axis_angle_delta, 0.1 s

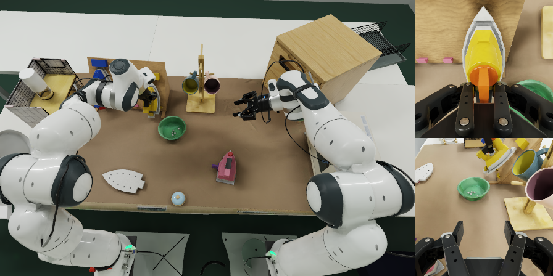R 584 -138 206, 10 86 -50, 99 -12 0, 64. L 663 288 149, 32 -2 -95, -6 -100 0, 25. Camera -28 -24 1046, 48 1 -88, 3 -100 1

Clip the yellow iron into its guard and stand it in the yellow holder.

right position: 0.0 0.0 0.0; rotation: -0.19 0.74 0.64 0.1; gripper: 6.4
left position: 0.0 0.0 -0.3; rotation: 0.38 0.73 -0.56 0.1; gripper: 0.0
